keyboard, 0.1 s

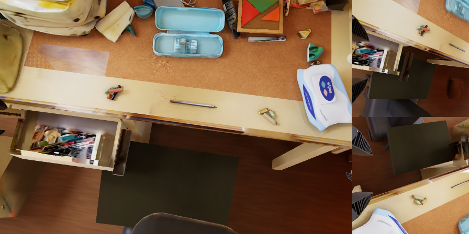R 421 770 110, -47 86 21, 40 -1 92, 58. L -434 784 220, 64 77 2, 7 -3 -100, 58. Camera 950, 0 96 28, 100 0 0

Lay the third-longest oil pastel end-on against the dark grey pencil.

R> a7 f6 w8 q8 l4 x13 L> d12 f4 w8 i1 e8 j2 x13
